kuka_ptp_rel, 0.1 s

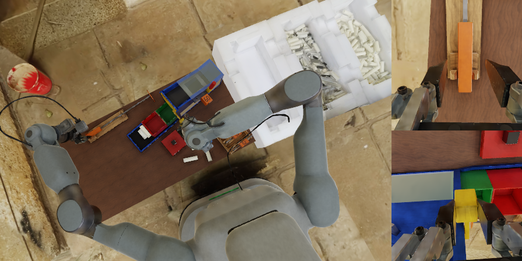R joints 33 72 -80 109 -26 9 -67, 422 50 358, 32 10 -94, -31 95 -1, 24. L joints -9 -42 55 -34 -12 -6 75, 567 496 255, 5 -21 -98, -98 -20 0, 43. Camera 275 58 1493, 8 -4 -100, -38 -92 0

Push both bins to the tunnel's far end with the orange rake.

R: GRIP(0.0)
L: PTP_REL {A1 0.86, A2 -1.08, A3 0.01, A4 1.41, A5 -0.06, A6 -0.69, A7 -0.73}
L: GRIP(44.5)
